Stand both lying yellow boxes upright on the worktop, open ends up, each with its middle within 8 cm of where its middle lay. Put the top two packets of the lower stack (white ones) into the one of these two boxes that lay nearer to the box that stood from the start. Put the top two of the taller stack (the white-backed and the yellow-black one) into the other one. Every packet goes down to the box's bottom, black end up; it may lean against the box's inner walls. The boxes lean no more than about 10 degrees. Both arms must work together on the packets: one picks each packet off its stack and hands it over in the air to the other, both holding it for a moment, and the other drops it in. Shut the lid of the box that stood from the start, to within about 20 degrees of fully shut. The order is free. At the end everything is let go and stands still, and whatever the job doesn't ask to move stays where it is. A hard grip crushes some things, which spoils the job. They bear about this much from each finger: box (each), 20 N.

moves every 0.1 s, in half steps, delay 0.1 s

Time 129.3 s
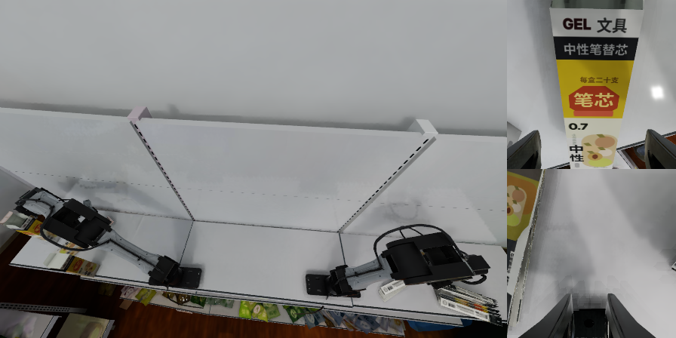C551 R667714290529595510533500406024 L311701323486598484583503444069

L491520507500506496500
L494518504
L498510504
hold
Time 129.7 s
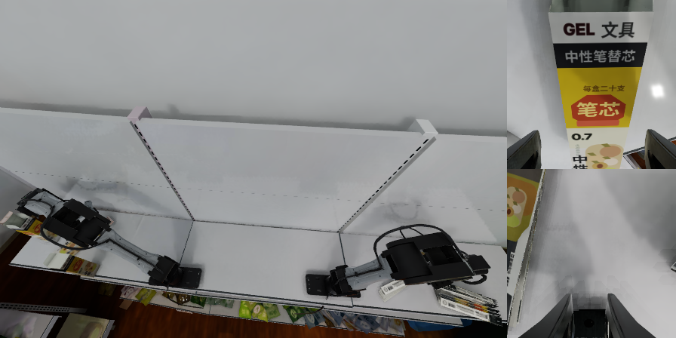C551 R668714290529595510533500406024 L311703323487598484581501442069

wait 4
L500506500
L502510498
L506524496
L507536491
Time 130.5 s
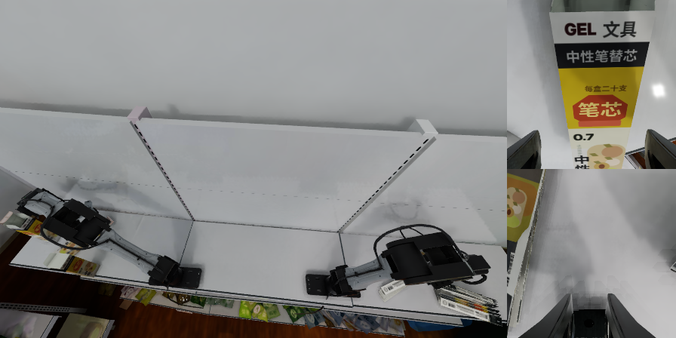C551 R668714290529595510533500406024 L310704324486598484581502442069

L511544487500498496495
L511538487500498496495
L509530487
L509528487
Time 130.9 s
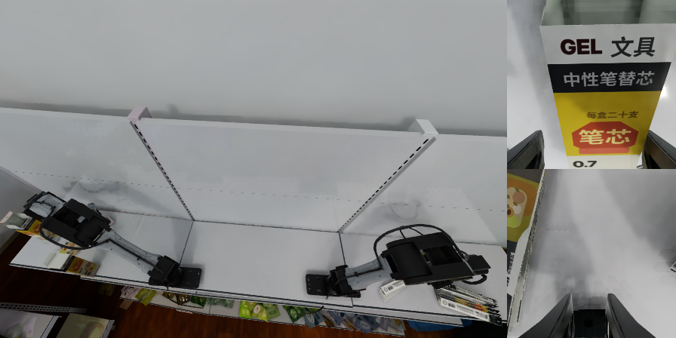C551 R668714290529595510533500406024 L310709323486598484581502441065

L507528487
L509530485
L509530487
L509532485498498494500
